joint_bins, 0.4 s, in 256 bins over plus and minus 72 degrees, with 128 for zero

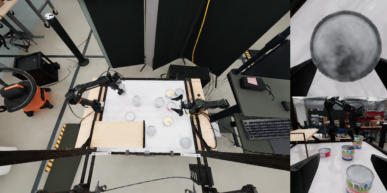R joints 9 2 0 1 15 1, 10 -218 181, 11 99 -1, 99 -11 -1, 80. L joints 45 76 49 -45 -1 0, 192 268 90, 22 -21 -95, -70 -71 -1, 78. Camera -305 -3 1023, 41 1 -91, 2 -100 -1

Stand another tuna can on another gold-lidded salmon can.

128 128 128 128 128 128 255 128 127 127 128 129 128 199
